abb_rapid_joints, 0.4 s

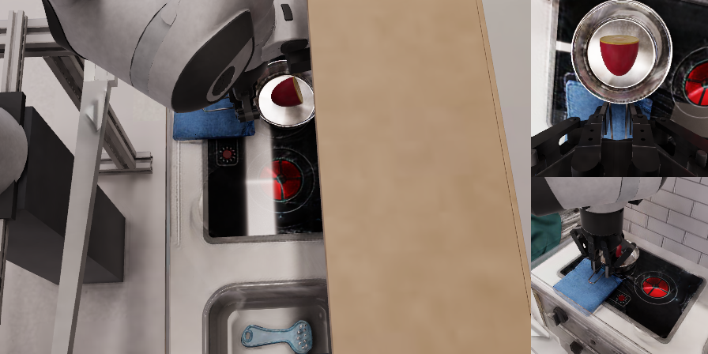R joints -23 20 22 -157 -57 171 -1, 344 75 36, 0 0 -100, 19 -98 0, 21. Camera 362 -293 803, 1 32 -95, 100 -4 0
MoveAbsJ [-22.7,19.6,21.8,-157.0,-57.0,171.4,-1.1], vmax, fine, tool0;
g_MoveTo 21.0;

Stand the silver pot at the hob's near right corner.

MoveAbsJ [-27.7,16.5,27.1,-159.0,-50.6,170.4,-7.5], vmax, fine, tool0;
g_MoveTo 0.3;
